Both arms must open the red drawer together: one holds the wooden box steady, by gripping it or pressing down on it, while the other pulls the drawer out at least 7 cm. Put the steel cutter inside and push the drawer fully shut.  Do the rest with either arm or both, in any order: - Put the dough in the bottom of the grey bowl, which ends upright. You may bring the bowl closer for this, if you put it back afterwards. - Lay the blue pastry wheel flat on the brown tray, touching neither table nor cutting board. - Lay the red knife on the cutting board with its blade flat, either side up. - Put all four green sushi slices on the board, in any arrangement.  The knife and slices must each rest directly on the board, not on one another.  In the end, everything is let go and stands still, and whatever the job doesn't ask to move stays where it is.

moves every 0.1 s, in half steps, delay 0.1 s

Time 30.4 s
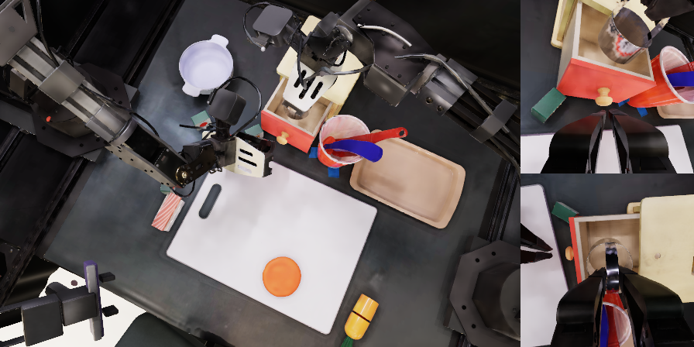C577 R513646321481597512552499586011 L503664303567560544426551545002

R502500504
R502506504
R503508503
R502506504
R502506504
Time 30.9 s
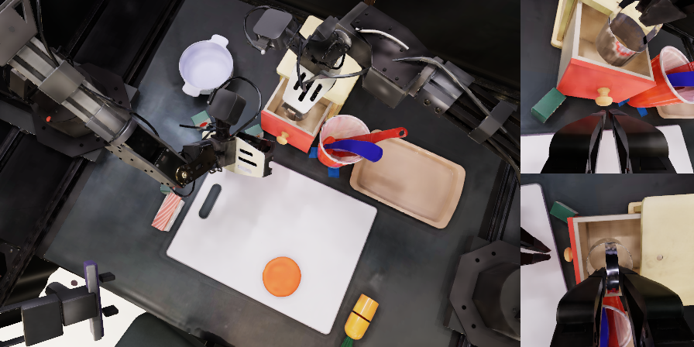C577 R513649321481597512552499586011 L503664303567560544426551545002

R502508504
R503508503
R502508504
R502508504
R502508504
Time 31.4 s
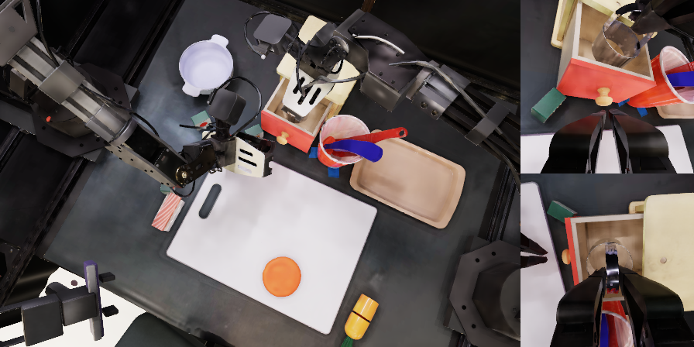C577 R514651321481597512552499586011 L503664303567560544426551545002

R502508504
R503510503
R502508504
R502508504
R502508504
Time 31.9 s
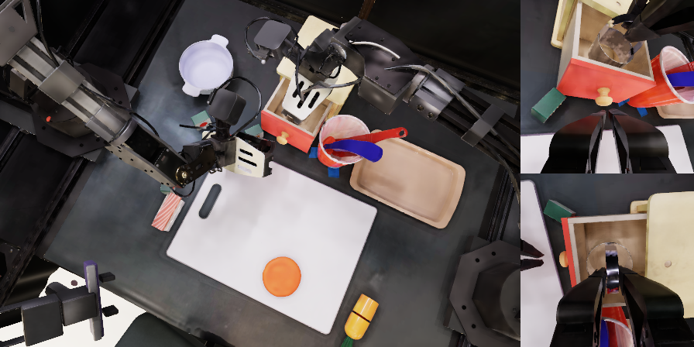C577 R514654321481597512552499586011 L503664303567560544426551545002

R502506504
R502506504
R502508504
R502510504
R502508504
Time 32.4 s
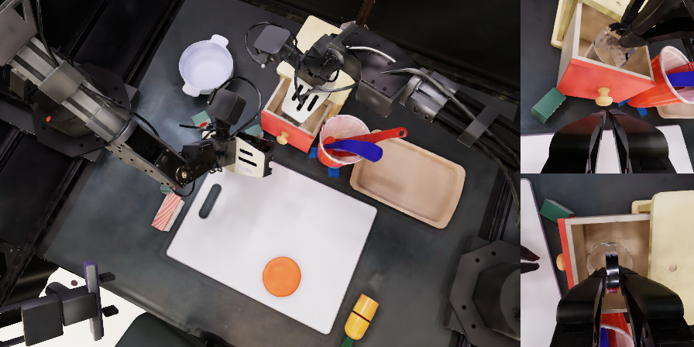C577 R514658321481597513552499586011 L503664303567560544426551545002

R501508502
R501506502
R501508502
R501508502
R501506502
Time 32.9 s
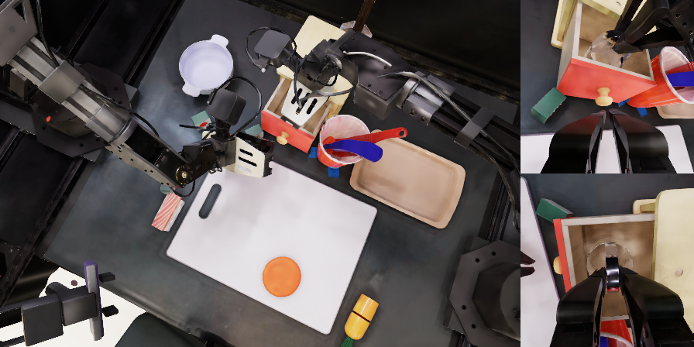C577 R514661321481597513552499586011 L503664303567560544426551545002

R501508502
R499508503
R500508504
R501508502
R501508502
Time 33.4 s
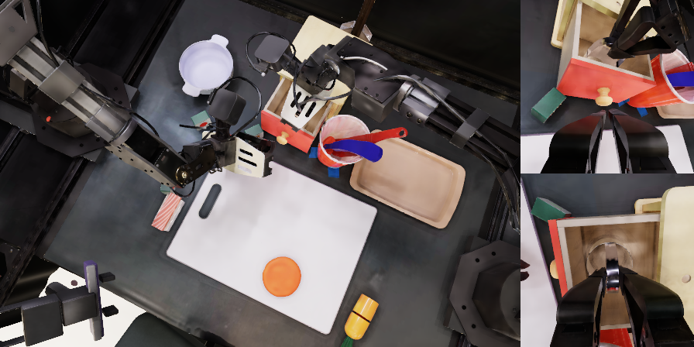C577 R514664321481597513552499586011 L503664303567560544426551545002

R499508503
R499508503
R501510502
R501508502
R503510501
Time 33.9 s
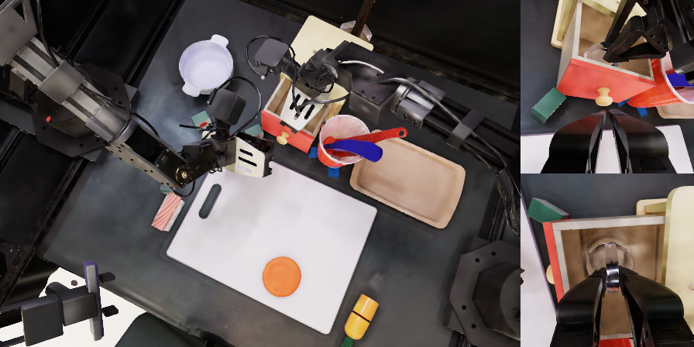C577 R513666322480597513552499586011 L503664303567560544426551545002

R500500500
R500500500
R502500499
R501496502
R501496502
R498494501
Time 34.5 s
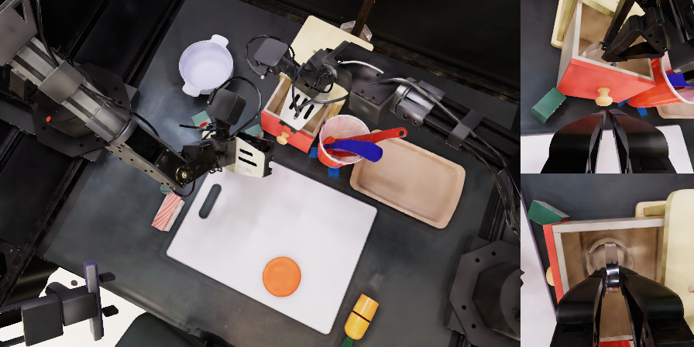C577 R513666322480597513552499586011 L503664303567560544426551545002

R501496502
R499496503
R499496503501500502514
R501496502501500502509
R501496502501500502506
